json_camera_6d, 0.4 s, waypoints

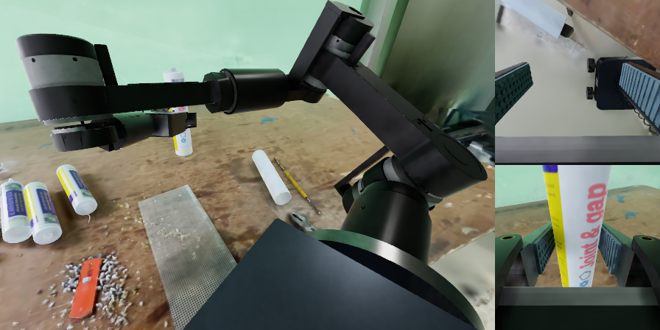R -181 -126 567, -2 -28 96, 100 3 2, 44. L -517 357 15, 1 79 61, 62 -48 62, 84. Base. Head -52 35. Camera 435, 0 -81 -59
{"right": {"position": [-0.181, -0.126, 0.567], "rotation": [0.034, -0.960, -0.277, 0.999, 0.029, 0.024], "gripper": 0.044}, "left": {"position": [-0.517, 0.357, 0.015], "rotation": [-0.788, -0.369, 0.494, 0.616, -0.483, 0.622], "gripper": 0.084}, "base": [0.000, 0.000, 0.000], "head": [-0.907, 0.619]}

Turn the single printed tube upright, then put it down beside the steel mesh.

{"right": {"position": [-0.177, -0.133, 0.559], "rotation": [-0.012, -0.924, -0.381, 0.999, -0.025, 0.029], "gripper": 0.000}, "left": {"position": [-0.517, 0.359, 0.016], "rotation": [-0.785, -0.371, 0.496, 0.619, -0.481, 0.620], "gripper": 0.084}, "base": [0.000, 0.000, 0.001], "head": [-0.905, 0.619]}
